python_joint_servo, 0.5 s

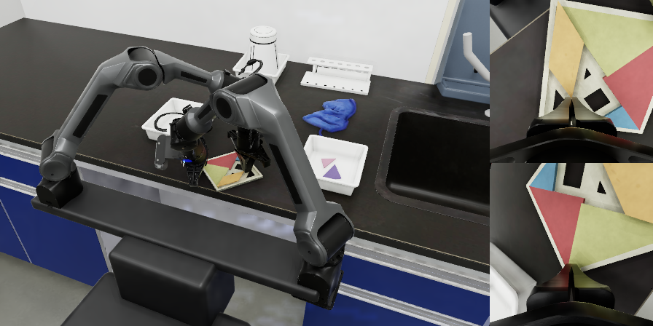R joints 70 127 -76 -57 34 7, 267 92 21, 56 14 -81, -77 -26 -58, 0. L joints -48 134 -100 2 63 -17, 296 -32 21, -1 1 -100, 53 85 0, 0. Camera -515 -365 730, 72 30 -62, 39 -92 0
right.servo_j([1.220, 2.214, -1.328, -0.990, 0.599, 0.115])
right.gripper.move(0.000)
left.servo_j([-0.845, 2.332, -1.742, 0.027, 1.093, -0.303])
left.gripper.move(0.000)

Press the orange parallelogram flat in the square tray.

right.servo_j([1.218, 2.220, -1.333, -0.963, 0.602, 0.090])
left.servo_j([-0.846, 2.328, -1.758, 0.031, 1.104, -0.311])
